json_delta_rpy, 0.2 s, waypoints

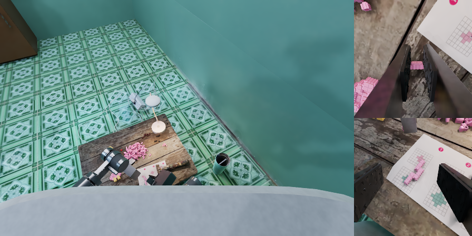R 325 169 54, 40 58 -71, 82 -57 -1, 58. L 388 266 29, 10 -8 -99, -56 -83 1, 13. Base. Camera 63 3 984, 60 1 -80, 0 -100 -1

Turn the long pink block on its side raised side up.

{"right": {"position": {"x": -0.1, "y": -0.2, "z": -0.1}, "rotation": {"roll": 0.0, "pitch": 0.2, "yaw": -0.2}, "grip": 0.60}, "left": {"position": {"x": -1.4, "y": 1.2, "z": 4.4}, "rotation": {"roll": -4.6, "pitch": -6.4, "yaw": 0.3}, "grip": 0.09}}
